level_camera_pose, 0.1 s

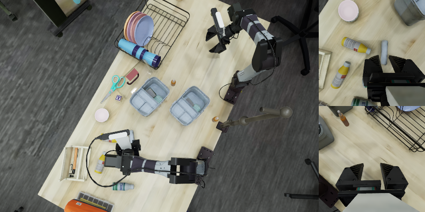R 268 1123 562, -62 77 -16, -24 0 97, 60. L -170 1171 29, -10 86 51, 98 2 17, 38. Camera 1244, -1 98 19, 100 1 0
R567781390438577484476500597060 L457793257490586551598502517038

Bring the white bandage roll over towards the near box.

R567781390438577484476500597059 L458803260490587549598501518039
